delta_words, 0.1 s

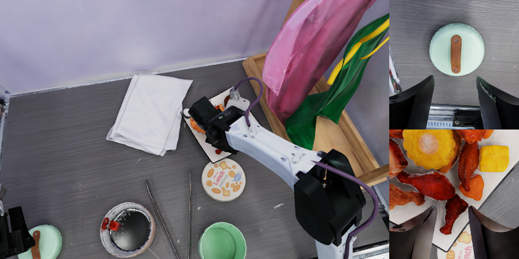R 101 732 303, 28 86 42, 89 -8 -44, 45. L -429 667 10, -7 96 28, 96 0 27, 57. Camera 769, 0 90 43, 100 0 0

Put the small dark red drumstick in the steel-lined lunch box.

R right 4 down 4 near 1 tipnear 1 open 1 L right 0 open 1
